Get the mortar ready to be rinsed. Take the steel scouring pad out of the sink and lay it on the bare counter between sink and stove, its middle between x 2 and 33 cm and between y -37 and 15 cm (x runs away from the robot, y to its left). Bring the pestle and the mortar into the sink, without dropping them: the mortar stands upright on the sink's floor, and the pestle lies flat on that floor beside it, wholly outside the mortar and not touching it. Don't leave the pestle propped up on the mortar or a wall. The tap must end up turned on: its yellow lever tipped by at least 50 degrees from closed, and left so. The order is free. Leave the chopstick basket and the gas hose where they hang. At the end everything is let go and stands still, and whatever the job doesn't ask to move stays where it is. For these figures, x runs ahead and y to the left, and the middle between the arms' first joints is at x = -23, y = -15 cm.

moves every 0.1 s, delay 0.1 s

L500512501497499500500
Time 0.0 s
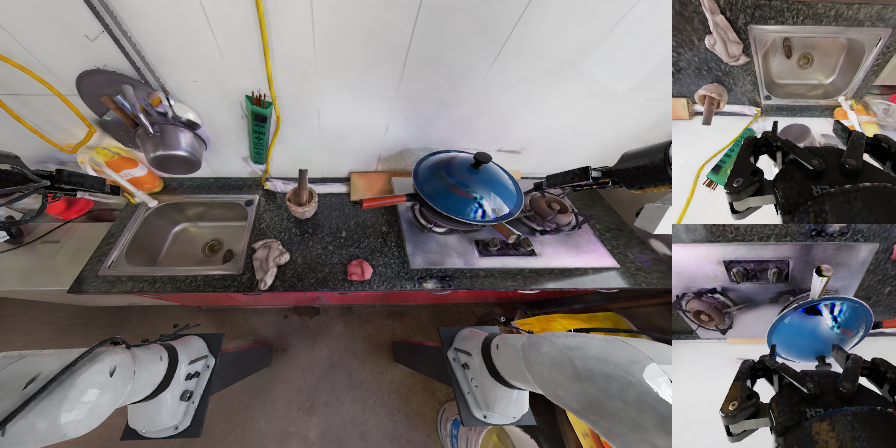C559 R624582324498589546400499498088e608537175 L369583319499589545400501496087e384537171

L501524501493499499500
L500534503491498499500
L500533504491498499500
L500534503491498499500
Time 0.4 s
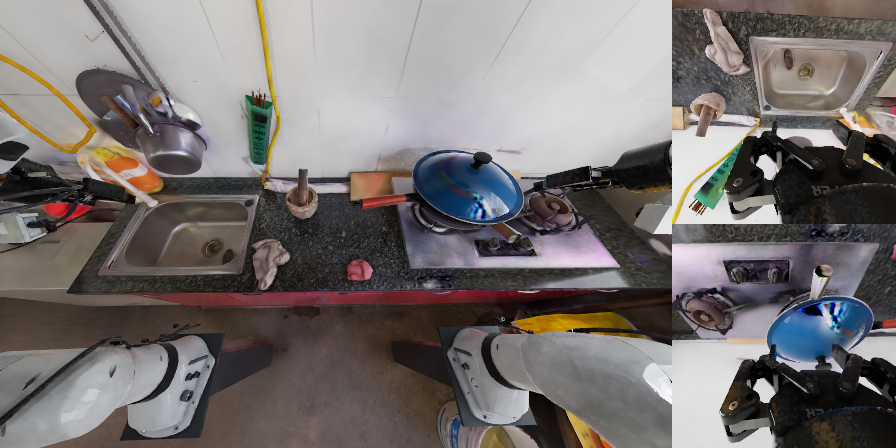C559 R624582324498589546400499498088e608537175 L370594319499593536400502494087e384532176

L500533503491498499500
L500533504490498499500
L501534503490498499500
L502533504491498499500
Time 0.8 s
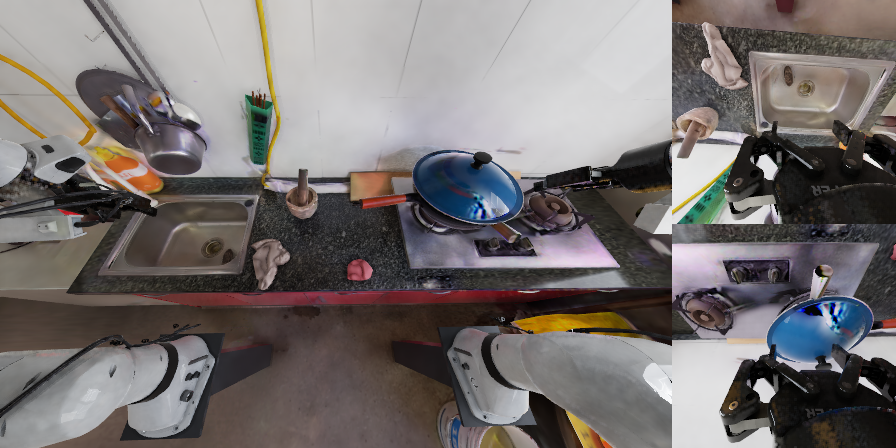C559 R624582324498589546400499498088e608537175 L369609320500598521400502491087e383523188

L502533504491498499500
L501533504490498499500
L501534505490498499500
L501534505491497498495
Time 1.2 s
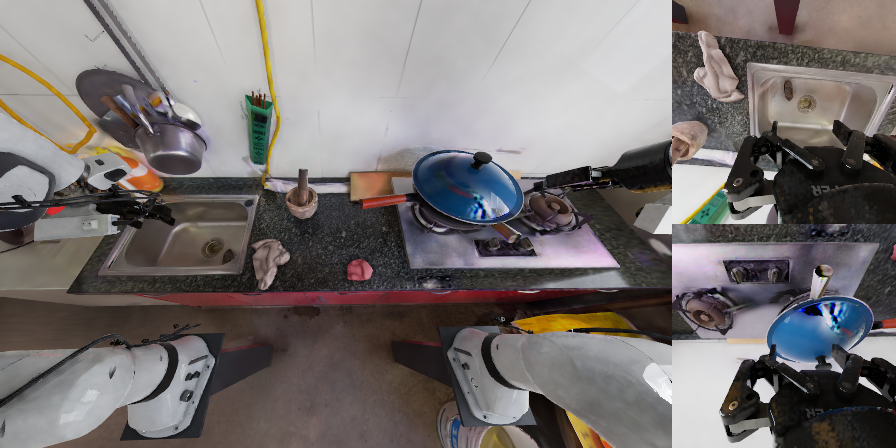C559 R624582324498589546400499498088e608537175 L370624320500600506401501488087e383515205

L501533504491497498495
L501533504491498499494
L502534505492499499500
L502534506493499499500
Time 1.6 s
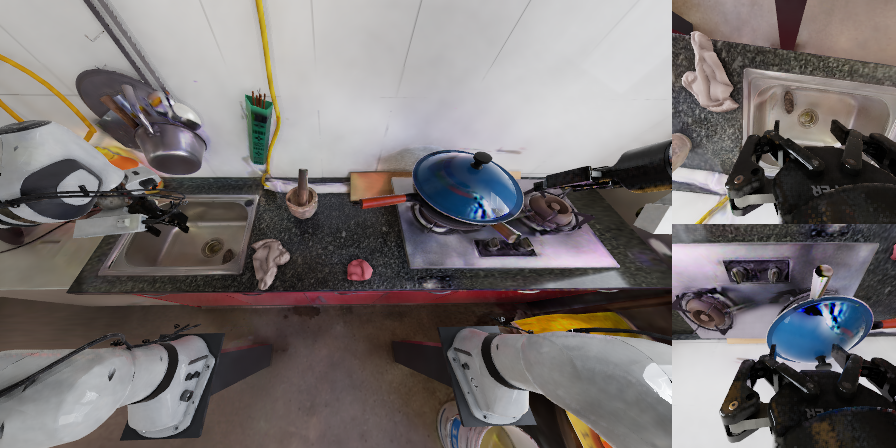C559 R624582324498589546400499498088e608537175 L370639321502600492401501485082e382510225

L500534506494498499500
L500533507494498499500
L501534507494499499500
L501534507495500499500
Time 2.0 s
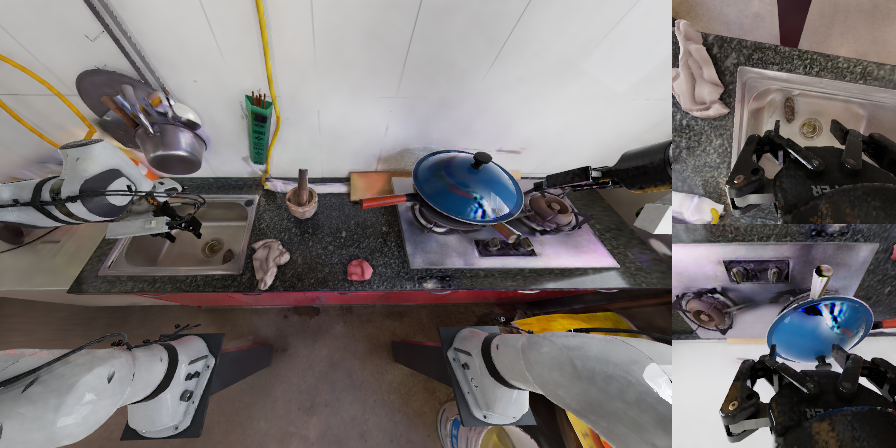C559 R624582324498589546400499498088e608537175 L370653322503598482402500482081e382511244

L501534508496499499500
L501534508497499499500
L501534509498499499500
L501534509498499500500
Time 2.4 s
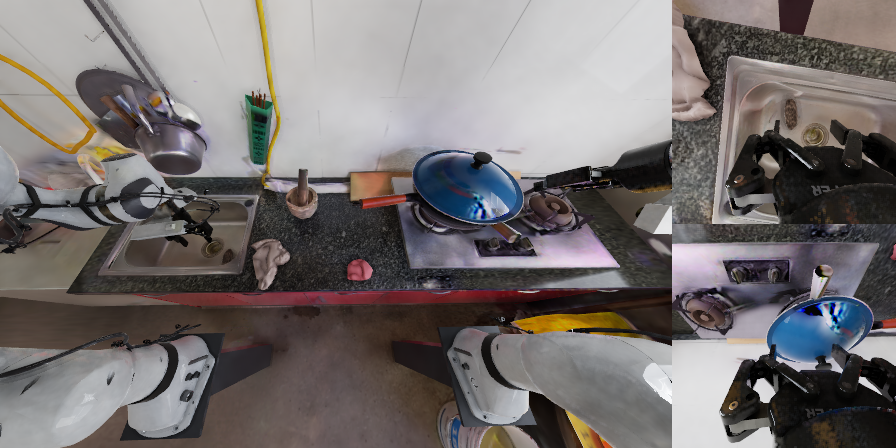C559 R624582324498589546400499498088e608537175 L371668325505597476402500481081e383516262

L501534509
L501534510
L501534509
L500534509500500499495
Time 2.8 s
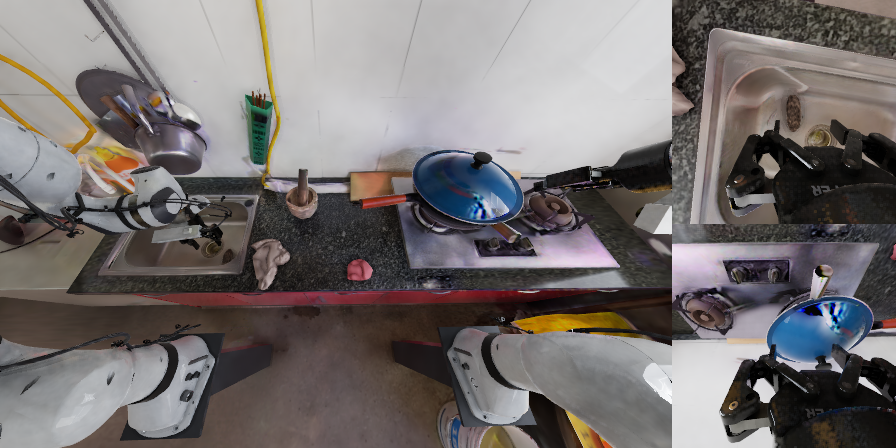C559 R624582324498589546400499498088e608537175 L371682328504597475402499481081e384523277

L500530510500500499495
L500520508
L501515505
L501513504
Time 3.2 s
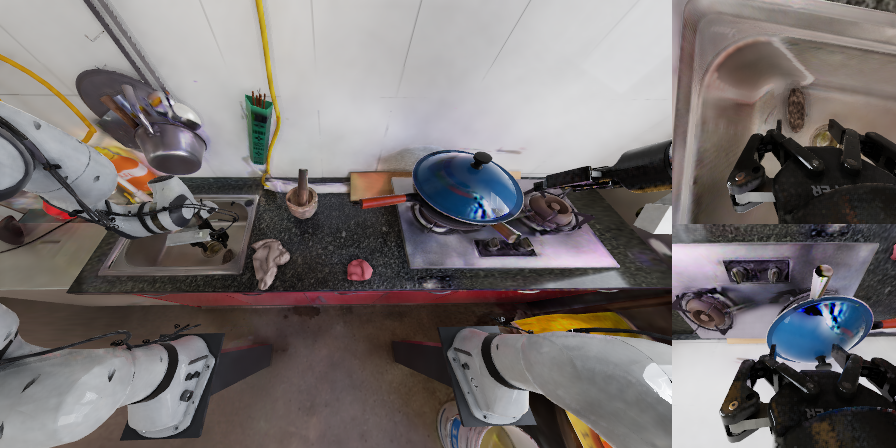C559 R624582324498589546400499498088e608537175 L371693330505597474402500481076e383531287

L500515505
L500513505
L500509504
L501507503
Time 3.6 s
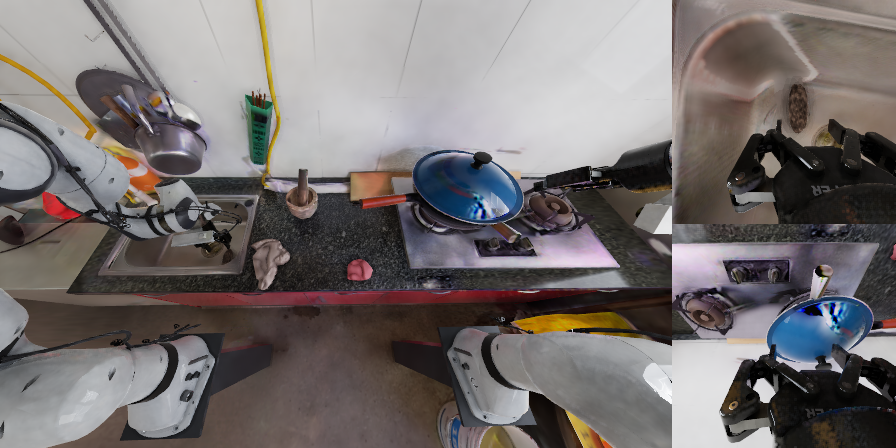C559 R624582324498589546400499498088e608537175 L371698332505597474402500481076e383535291

L500507502
L500508503
L500508503
L501507503
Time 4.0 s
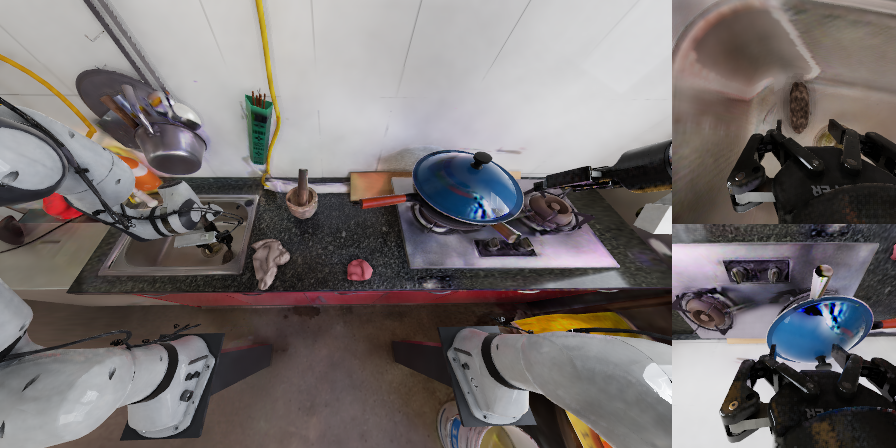C559 R624582324498589546400499498088e608537175 L371701332505597474402500481076e383537293

L501503502
hold
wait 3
L500512497500500500494
L501521494500500500494
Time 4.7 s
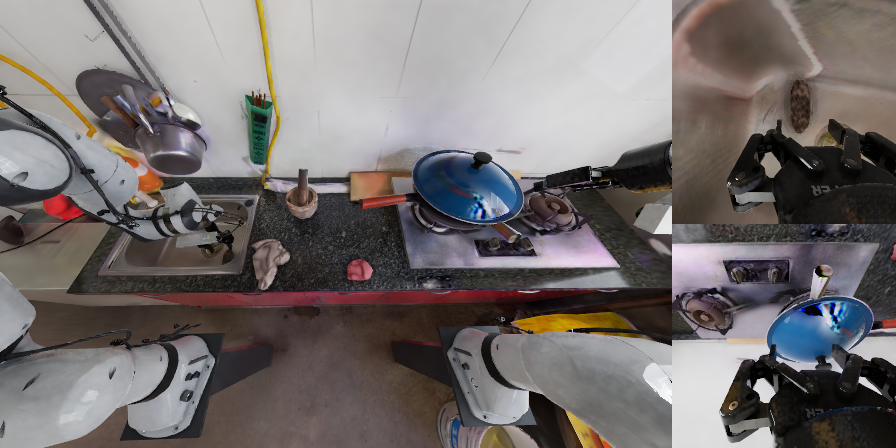C559 R624582324498589546400499498088e608537175 L371703333505597474402500481075e382539294

L501522495
L501516498500500500495
L501511498500500500495
L500513496
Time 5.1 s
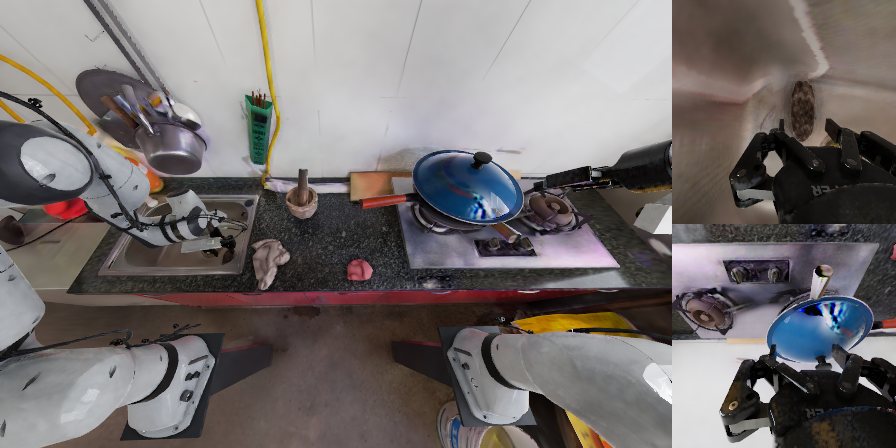C559 R624582324498589546400499498088e608537175 L372710331505596474402500481067e382544298

L500513497
L500509499
L500507500
L500505500
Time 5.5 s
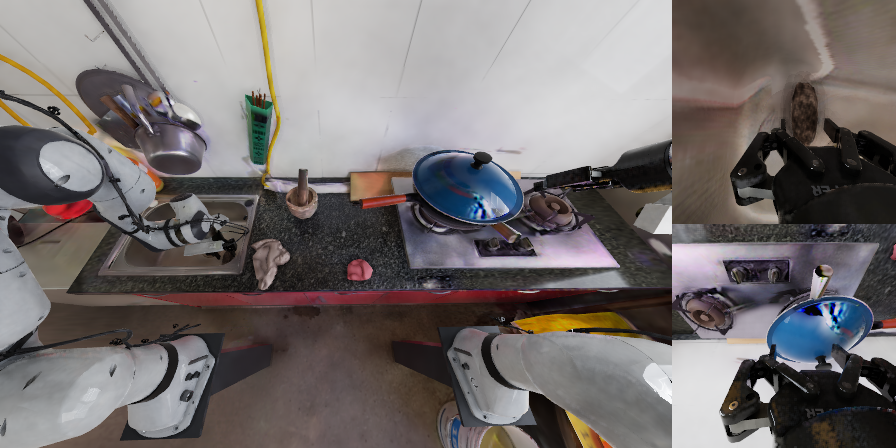C559 R624582324498589546400499498088e608537175 L372714329505596474402500481065e381547300

L500506499
L501507499
L501507499
L500504500500500500460
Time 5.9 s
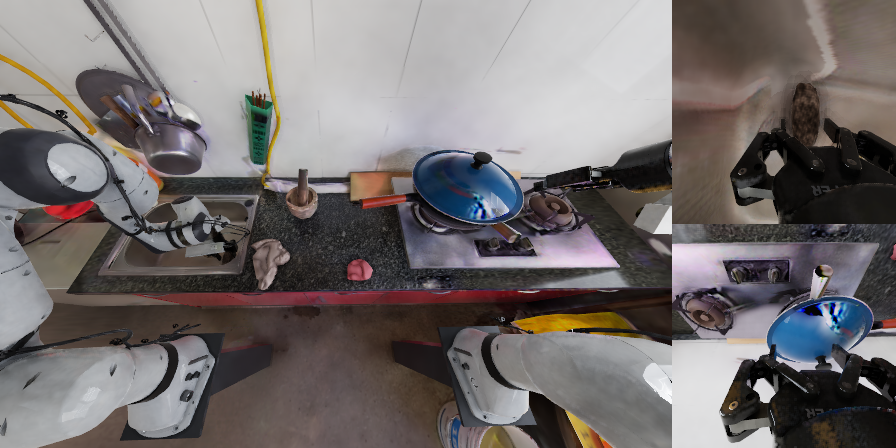C559 R624582324498589546400499498088e608537175 L372717329505596474402500481065e381548301

L500501500500500500460
L500500500500500500460
L500500500500500500460
L500500500500500500460
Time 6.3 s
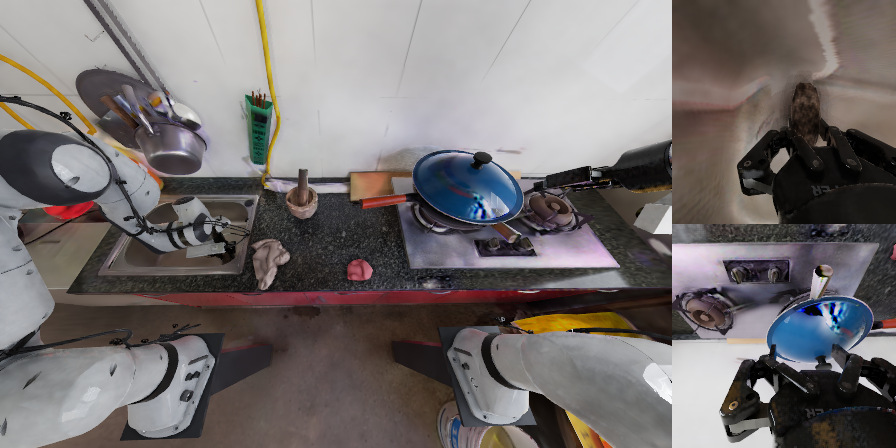C559 R624582324498589546400499498088e608537175 L372717329505597474402500481038e381549301

L500500500500500500465
L500500500500500500465
L500485500500500500465
L500470500
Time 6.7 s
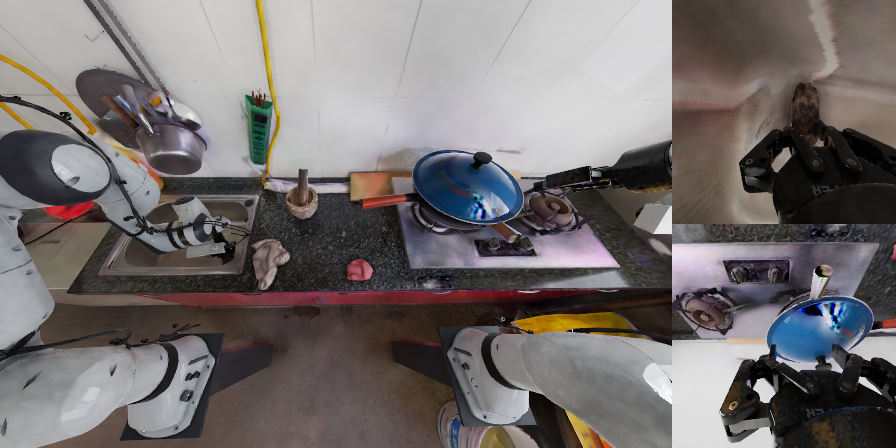C559 R624582324498589546400499498088e608537175 L372717329505597474402500481035e381547300

L506453505504502500490
L512447509507504501490
L519448508507505502490
L520449507507505502490
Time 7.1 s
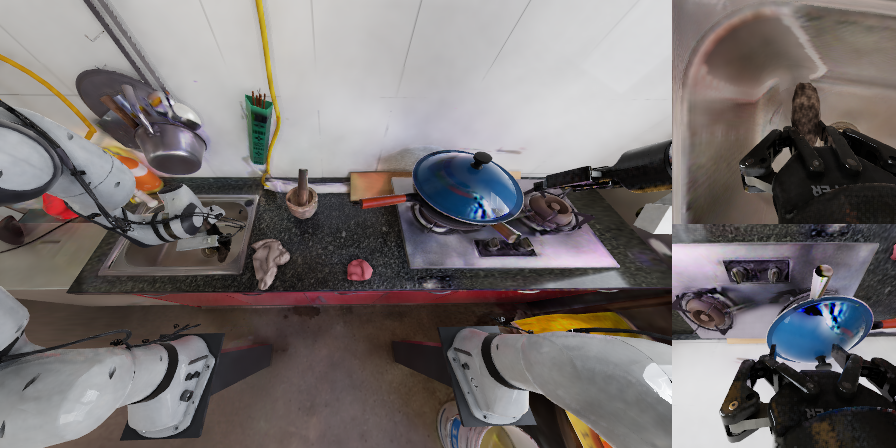C559 R624582324498589546400499498088e608537175 L376698332504598481401501485035e384534289

L519449501504504501490
L517448494501503501490
L522450491500503501490
L529454492500504501490
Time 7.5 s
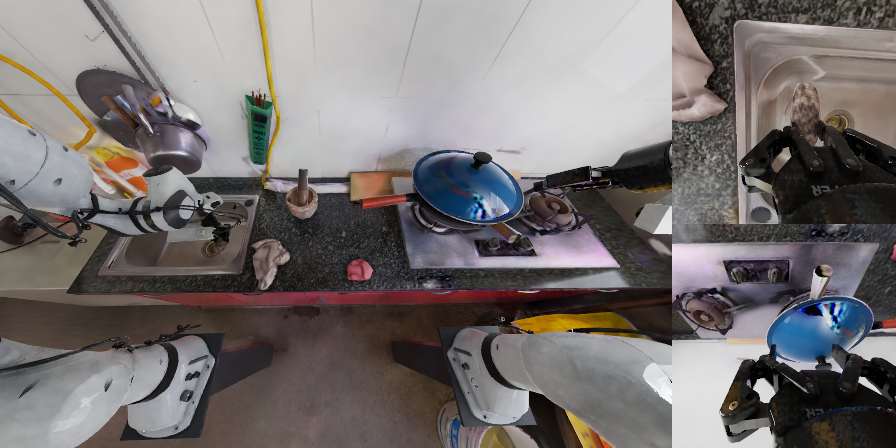C559 R624582324498589546400499498088e608537175 L385676333502599487400501491035e387520271

L532468491499503501490
L529477494499502501490
L529486496500502501490
L531488497500502500490
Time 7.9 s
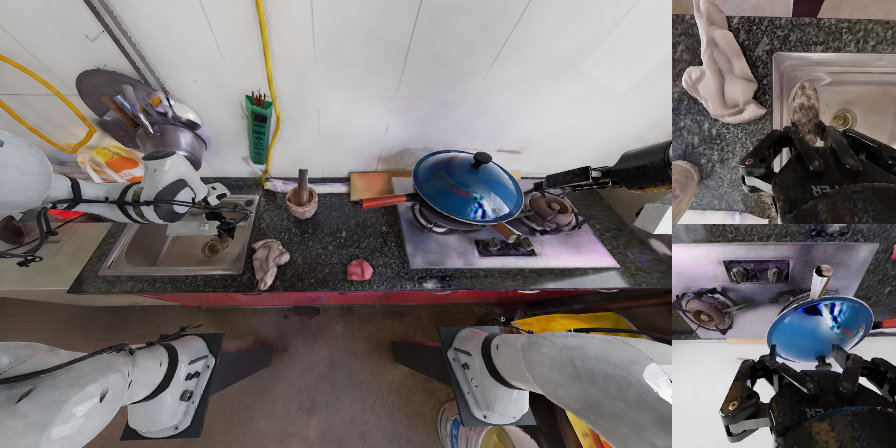C559 R624582324498589546400499498088e608537175 L398663330501599486400500496035e389514257

L533490496500502500490
L533492497500502500490
L534495497500502501490
L534497498500502501490
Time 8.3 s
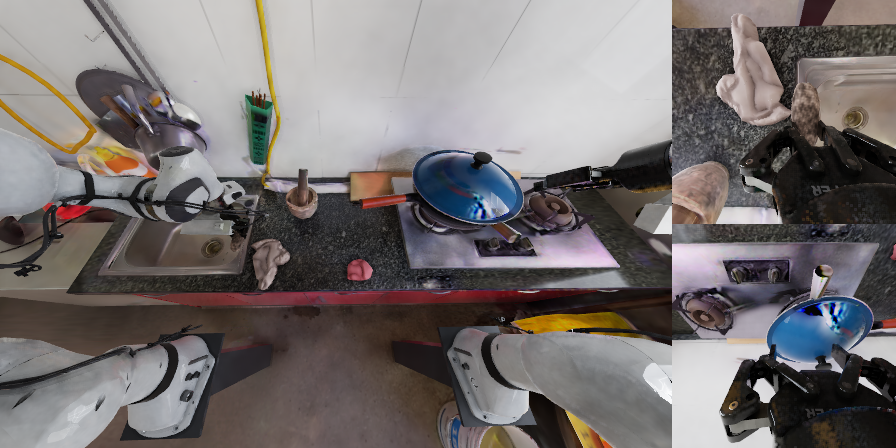C559 R624582324498589546400499498088e608537175 L412659329500599486400500500035e391513254

L534498498
L534499499500501500490
L534499499499502500490
L535499499499502500490
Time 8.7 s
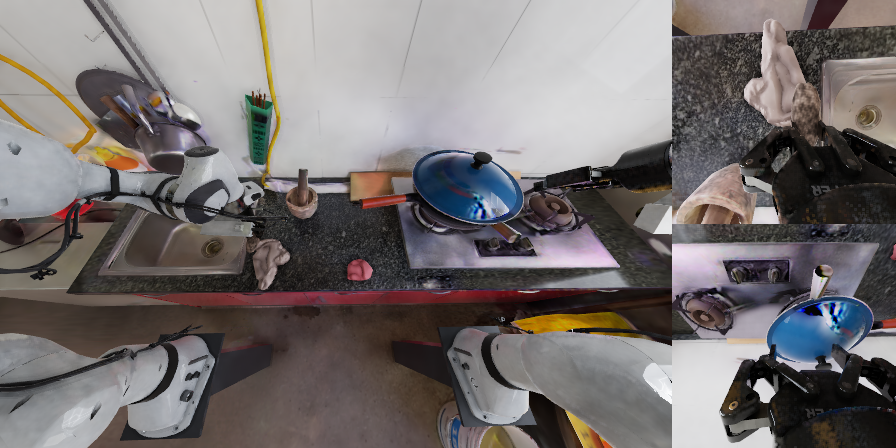C559 R624582324498589546400499498088e608537175 L426658328500599487400500503035e395514255

L535499499500502500490
L535499498
L534499498500501500490
L534499499500502501490
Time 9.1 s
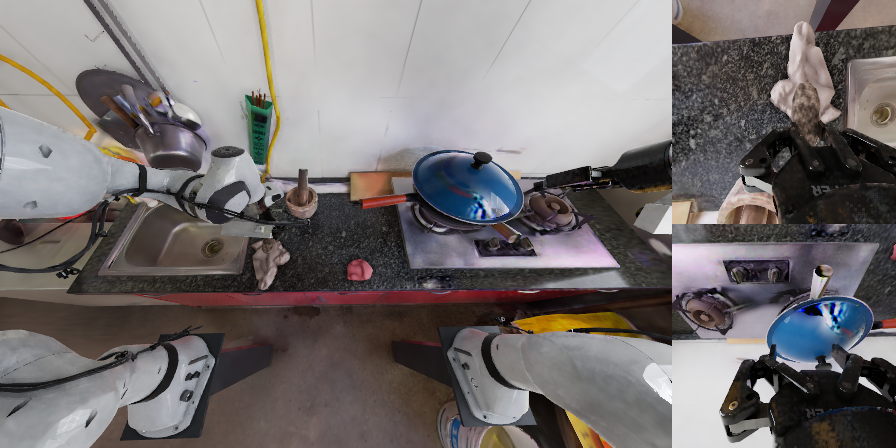C559 R624582324498589546400499498088e608537175 L441657327500599487400501506035e399515257

L534502499499502501490
L534504499500502501490
L533508499500502500490
L532510498
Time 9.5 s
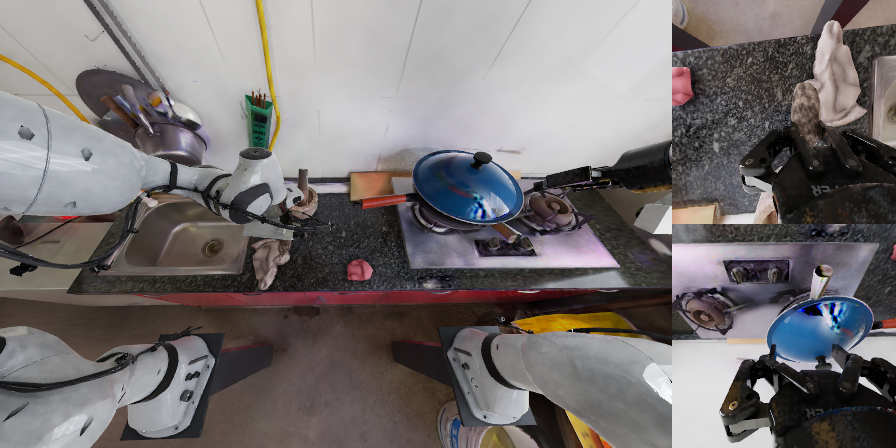C559 R624582324498589546400499498088e608537175 L456658326499599486400501510035e403517261

L531515498500502501490
L527517498
L517512500
L510511500501501500490
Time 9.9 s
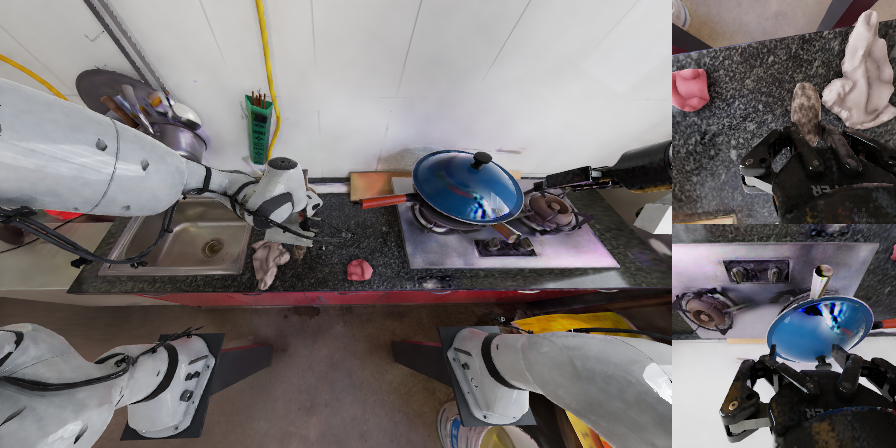C559 R624582324498589546400499498088e608537175 L468664324498599486401500512035e409521266

L507511501
L510515499
L509513500
L506507501
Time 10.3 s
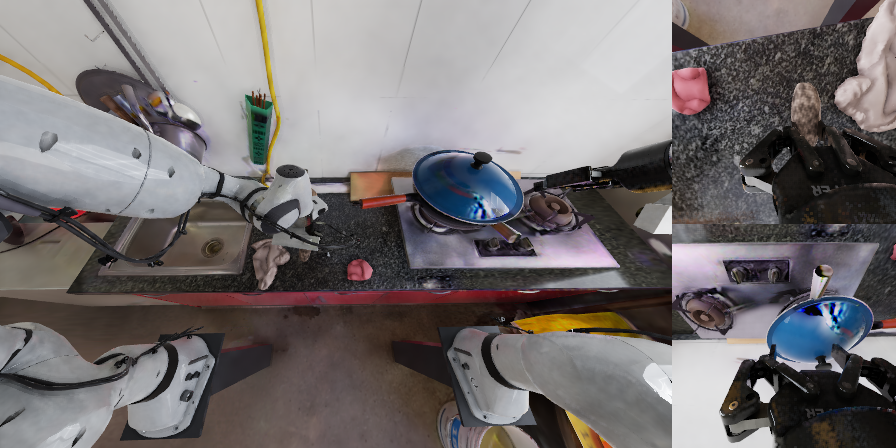C559 R624582324498589546400499498088e608537175 L472669323499599486401500513035e412524269

L502506501
L501507501
L500509501
L501508501
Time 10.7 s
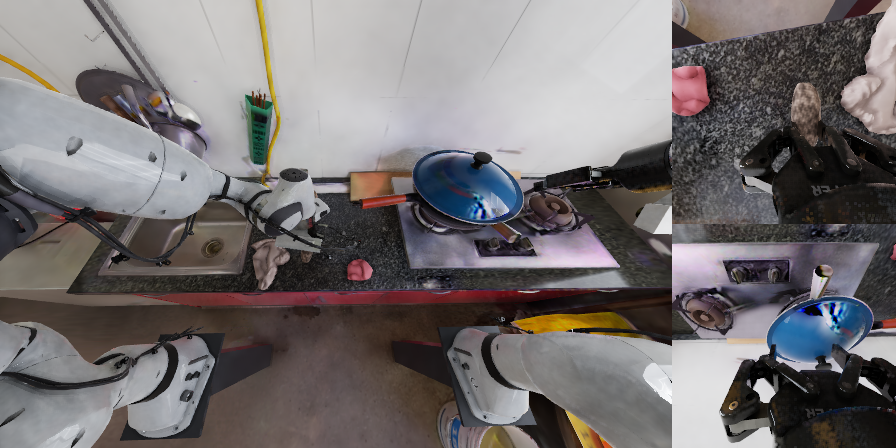C559 R624582324498589546400499498088e608537175 L473672323499599486401500513035e414526271

L501507501
L501504501
L500502502
hold
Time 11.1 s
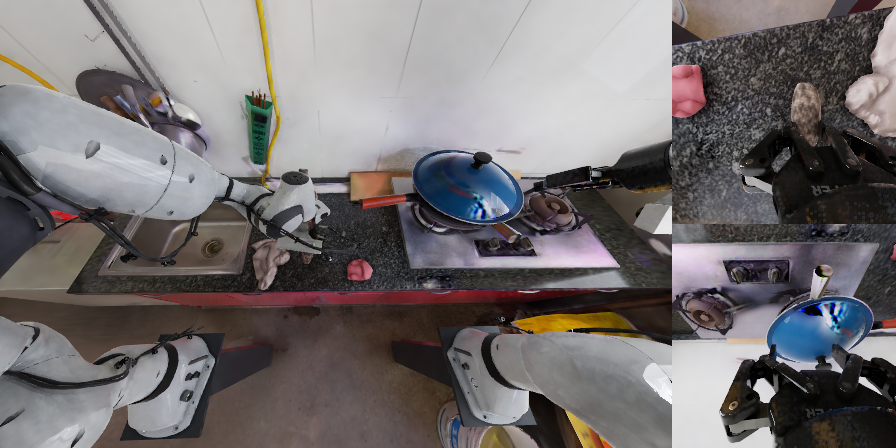C559 R624582324498589546400499498088e608537175 L473674323499599486401500513035e415527272

L500501501500501501529
L500501501500501501529
L500500501500500500529
L499500501500500500521
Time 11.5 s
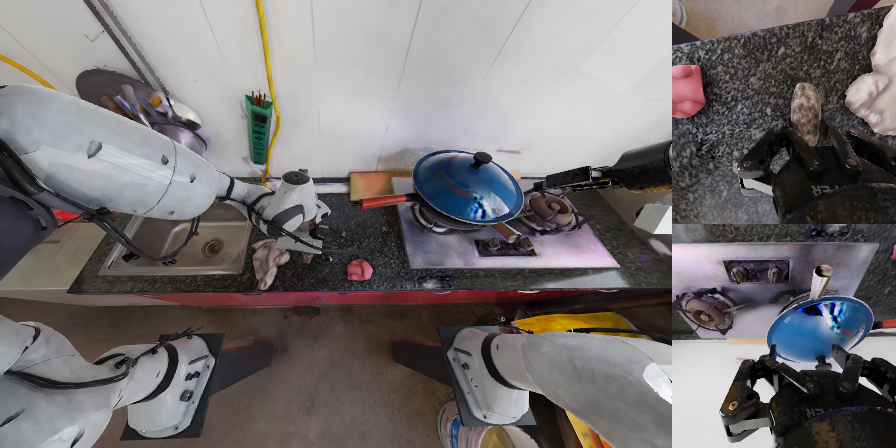C559 R624582324498589546400499498088e608537175 L473674324498599486401500514047e415527272

L499500500500500500512
hold
hold
hold
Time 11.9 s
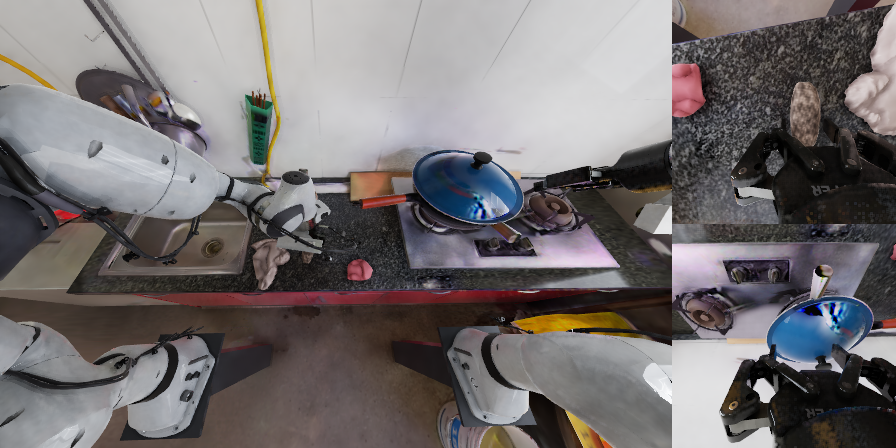C559 R624582324498589546400499498088e608537175 L473674324498599486401500514063e414526272

L500481503
L500463507
L498449519503500500500
L497452527506500499500
L495463537508501499500
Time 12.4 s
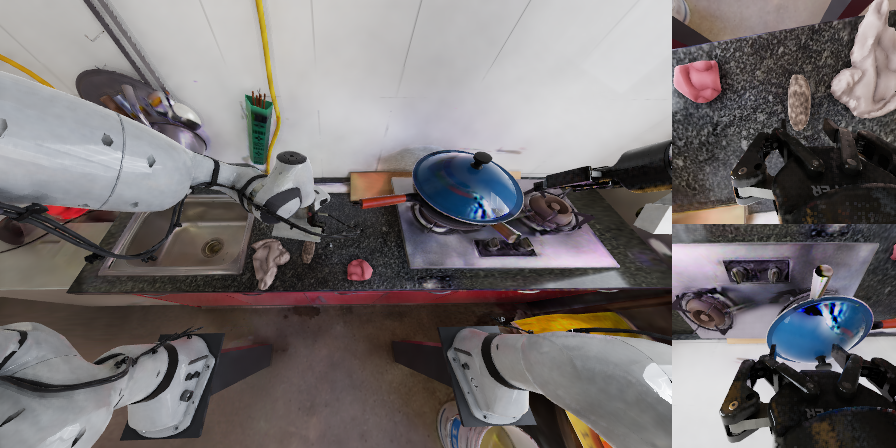C559 R624582324498589546400499498088e608537175 L473658330499599490401500513063e410522266

L494466542509501499500
L494466545509500499506
L494465543510500499506
L495468539509500500505
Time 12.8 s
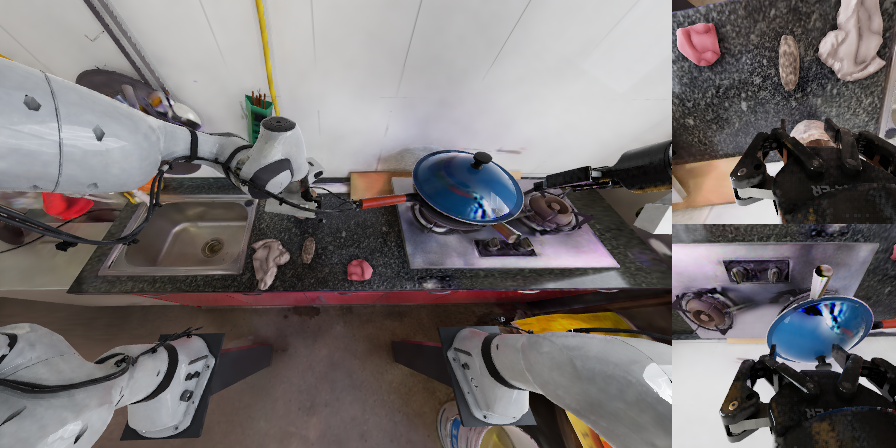C559 R624582324498589546400499498088e608537175 L471643348501600504401501514068e406519263

L495472537508500500500
L496478534507500500500
L496481532507500499500
L498488528506500499500
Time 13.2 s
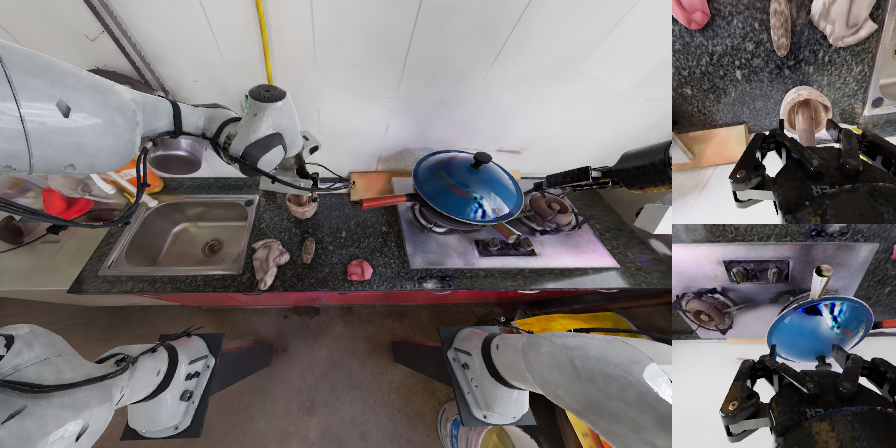C559 R624582324498589546400499498088e608537175 L469631363502599516401500514070e405519263

L498492525505501500500
L499494521504501500500
L500496512
L500498509
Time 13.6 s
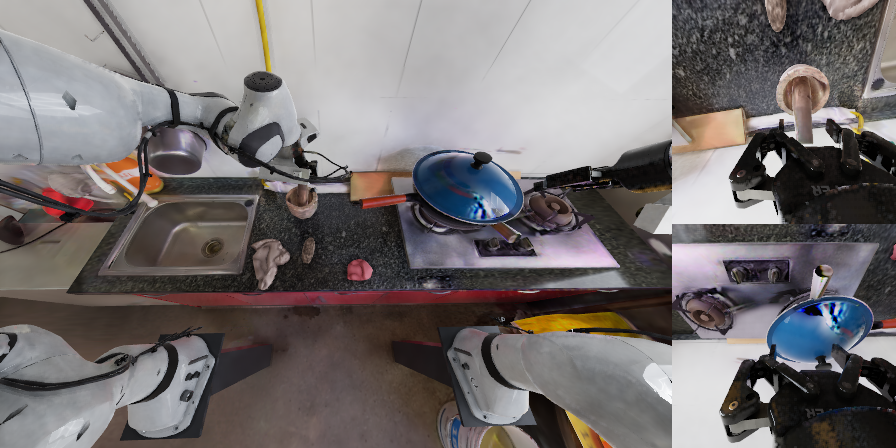C559 R624582324498589546400499498088e608537175 L468627372503597523401500514070e405520265

L500500511502500500500
L499499513
L499500510
L500499508501500500500
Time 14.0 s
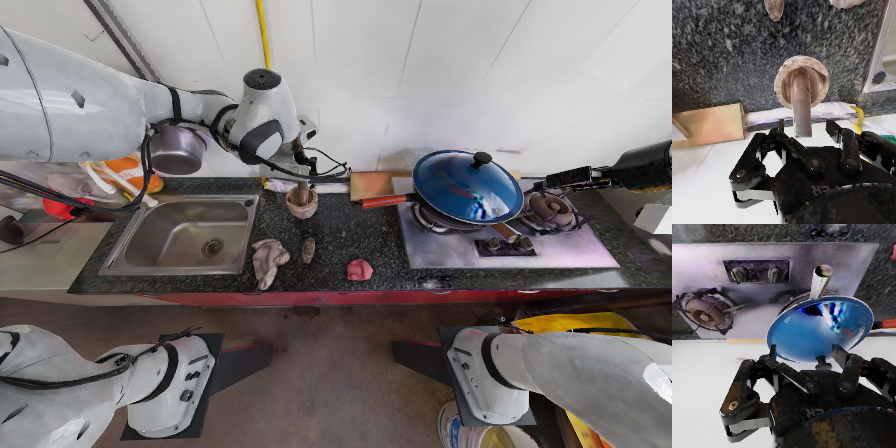C559 R624582324498589546400499498088e608537175 L468627376503597525401500514070e405520267

L500499508502500500500
L500500508
L500500508
L500500506
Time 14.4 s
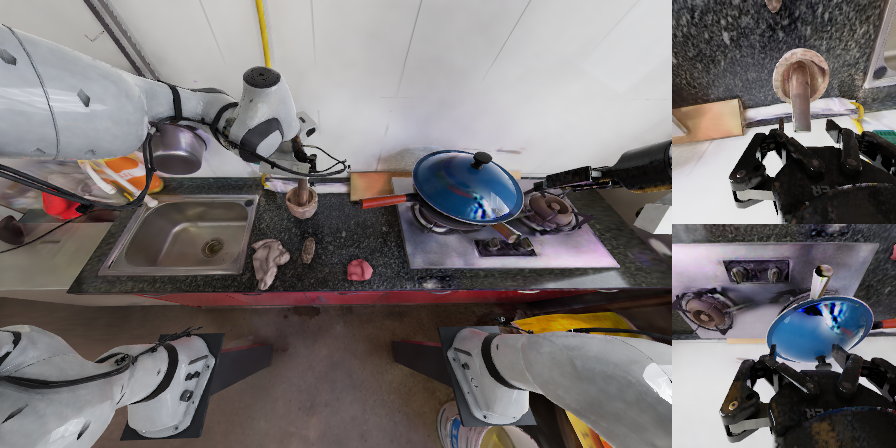C559 R624582324498589546400499498088e608537175 L468626379503596527401500514070e406521268

L500500503501500500500
hold
hold
hold
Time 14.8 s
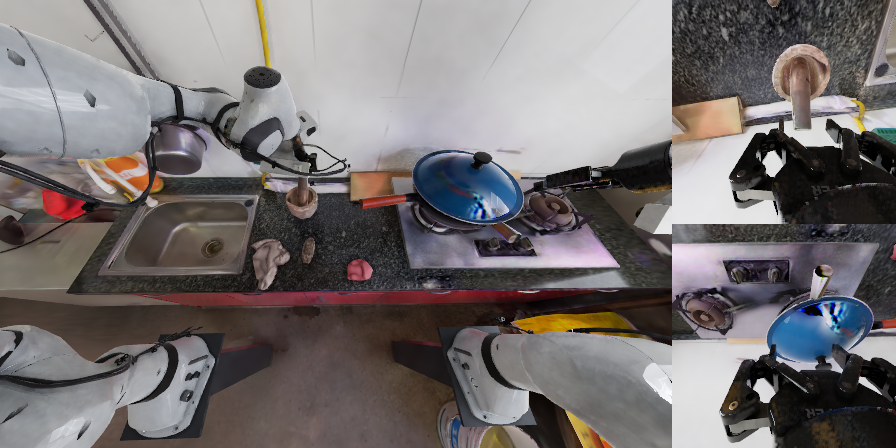C559 R624582324498589546400499498088e608537175 L468626380503596528401500514070e406522269

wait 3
L499513504
L499523507
L501521507
L502515506500500500495
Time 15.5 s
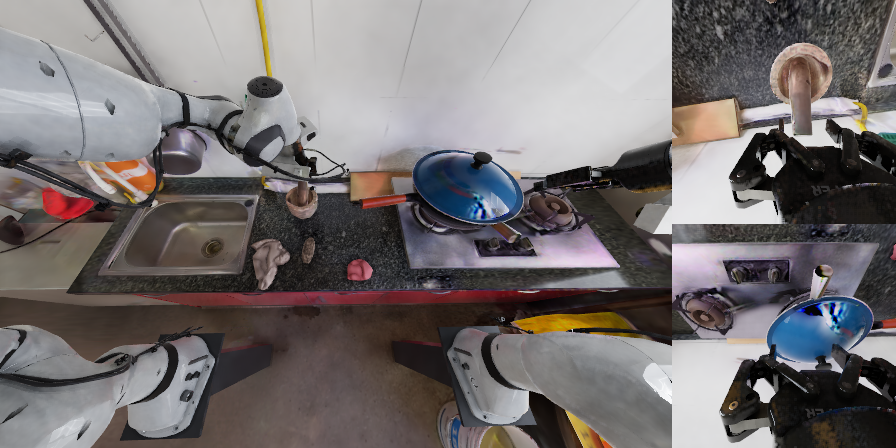C559 R624582324498589546400499498088e608537175 L467632382503596527401499514070e407523271

L500509505500500500495
L500514506
L501514506
L501509505
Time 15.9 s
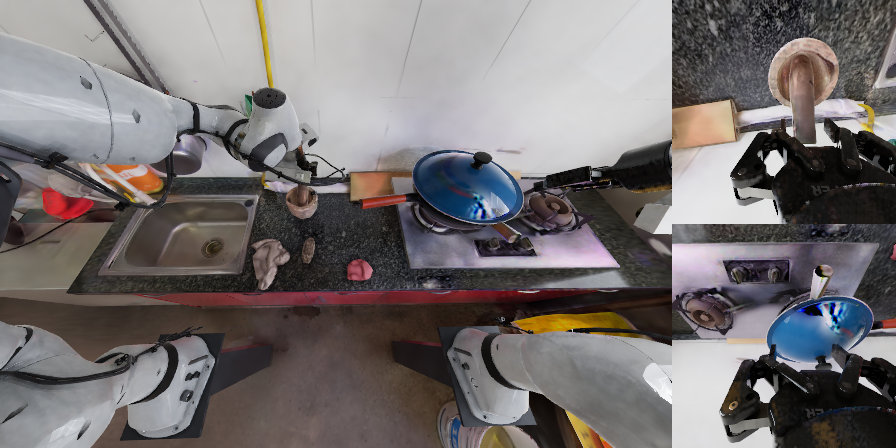C559 R624582324498589546400499498088e608537175 L467637383503596527401499514065e408525274

L500505504
L500506504
L500507503
L501508504
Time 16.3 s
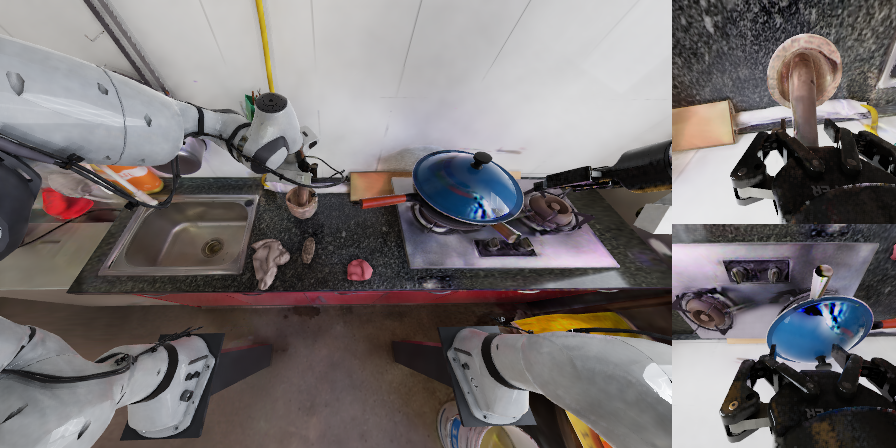C559 R624582324498589546400499498088e608537175 L467640384503596527401499514065e409527276

L500507504
L500504503500500500460
L500501502500500500460
L501499501500500500460
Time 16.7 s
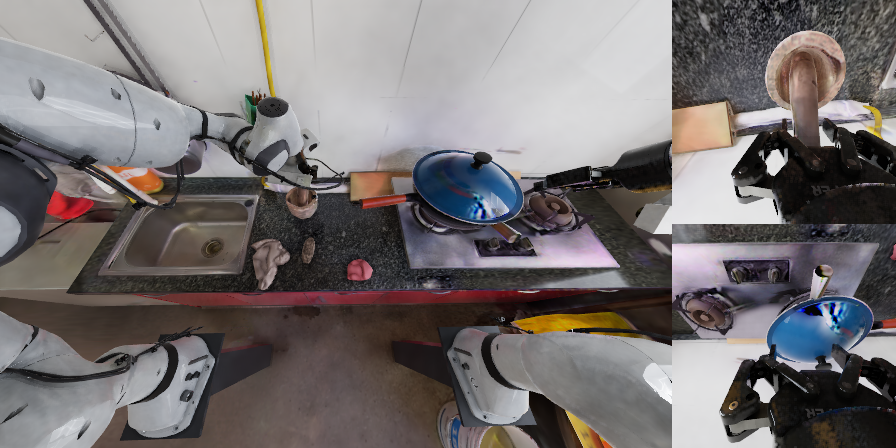C559 R624582324498589546400499498088e608537175 L467642385503596527401499514056e410528277

L500500500500500500460
L500500500500500500460
L500501500500500500460
L500486500500500500460
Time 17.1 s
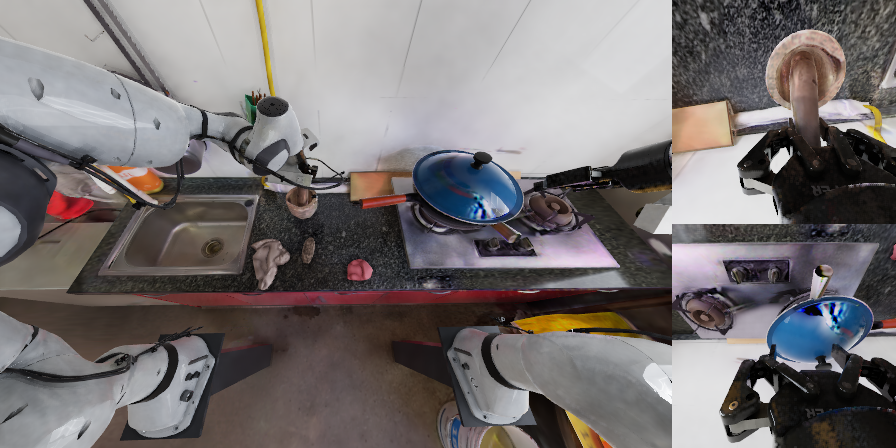C559 R624582324498589546400499498088e608537175 L467642385503596528401499514042e409527276

L500471500
L496452500
L493446499498500500490
L482459498497499501490
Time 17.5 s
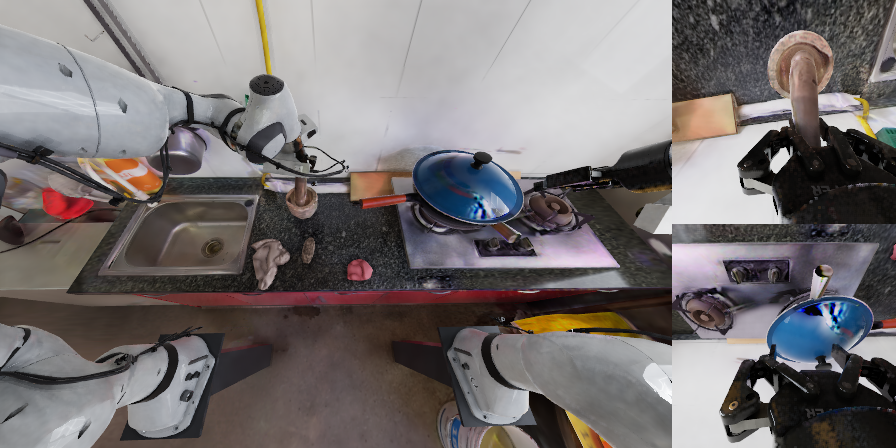C559 R624582324498589546400499498088e608537175 L466628385503596528401499514042e407524272

L475472498497498502490
L470486496498498502490
L469490493498498502490
L468497487497498502490
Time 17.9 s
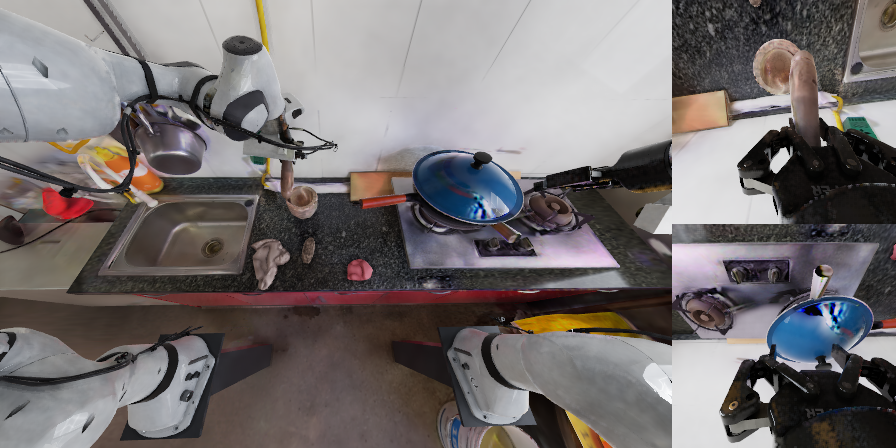C559 R624582324498589546400499498088e608537175 L455617384499597525401496510042e402520267

L469502486497498502490
L471507485498498502490
L471509484498498502490
L471510484499498502490
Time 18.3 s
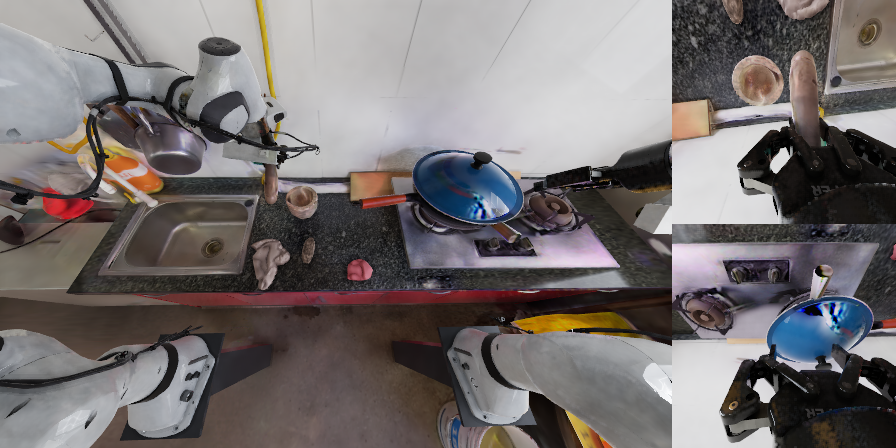C559 R624582324498589546400499498088e608537175 L442619378494598520401493507042e398517262

L471510484499498502490
L472510484499499502490
L472509484498499502490
L471509485498498502490
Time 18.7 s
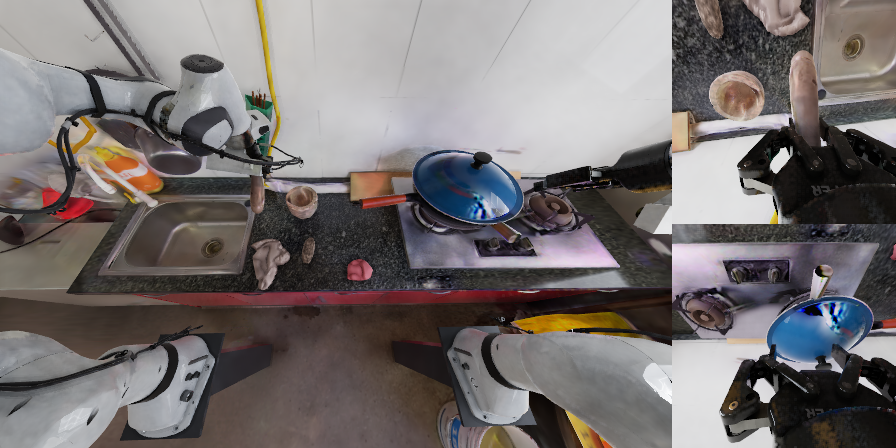C559 R624582324498589546400499498088e608537175 L429624371490598517401489504042e395514257

L470509485498498502490
L471510485499498502490
L472510485499498502490
L472510485498498502490
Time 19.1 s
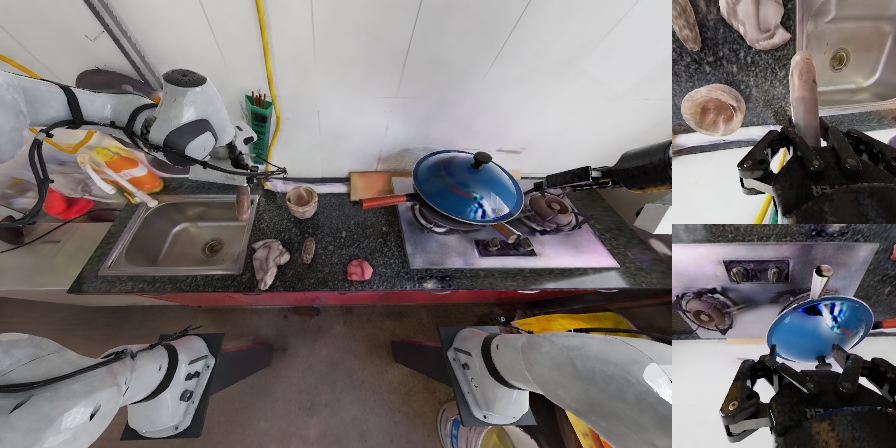C559 R624582324498589546400499498088e608537175 L417628365486598514401486501042e392513253

L471509485498498502490
L471509485498499502490
L471510484499499502490
L472510485499498502490
